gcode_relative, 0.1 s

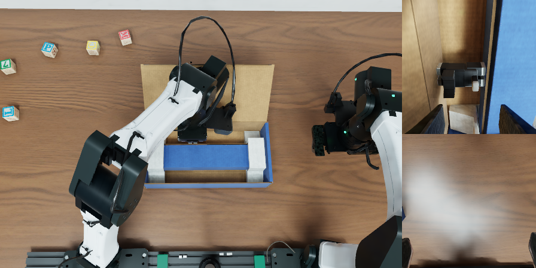R 261 -291 153, 1 -1 -100, 3 -100 1, 93. L 318 46 95, -4 3 -100, -100 -3 4, 44. Camera 40 41 903, 32 -2 -95, 0 -100 2

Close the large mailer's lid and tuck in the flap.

T1 G91 G1 X0.0 Y0.0 Z0.0 A0.0 B0.0 C0.0 S93.8
T2 G91 G1 X0.1 Y0.2 Z0.6 A-0.1 B-0.2 C0.3 S44.9
